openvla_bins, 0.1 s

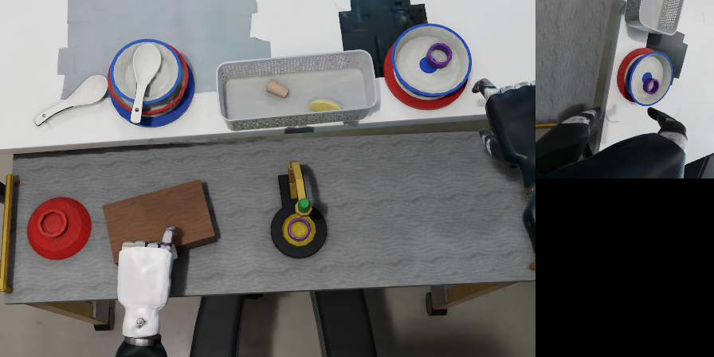R 292 -92 914, -14 -22 97, -25 -93 -25, 52, tips -3 83 170, -4 154 178, -13 98 123, -34 102 116, -48 104 110. L -158 112 1082, 11 -35 93, 14 -92 -36, 47, tips 2 114 134, 1 186 137, 10 127 91, 27 127 89, 49 130 87. Camera 1004, 0 -28 -96

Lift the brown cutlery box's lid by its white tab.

130 142 122 134 127 130 156 128 128 128 128 128 128 128 128 128 128 128 128 128 128 128 127 124 120 121 122 129 121 128 129 128 128 127 128 128 128 128 128 128 128 128 128 128
